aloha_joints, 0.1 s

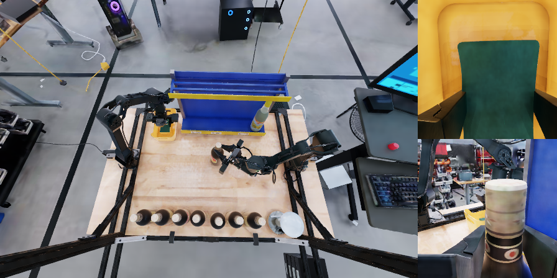R joints 15 95 36 58 47 2, 28 -29 201, 56 83 -2, 83 -55 1, 28. L joints 58 108 70 -62 4 147, 236 285 39, -19 1 -98, -2 100 2, 51. Camera -252 7 929, 41 1 -91, 2 -100 0
[1.015, 1.877, 1.225, -1.088, 0.073, 2.569, 0.64, 0.258, 1.665, 0.634, 1.019, 0.826, 0.034, 0.35]

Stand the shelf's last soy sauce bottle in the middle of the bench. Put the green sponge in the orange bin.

[1.015, 1.876, 1.225, -1.088, 0.073, 2.569, 0.81, 0.259, 1.650, 0.632, 0.993, 0.818, 0.037, 0.76]
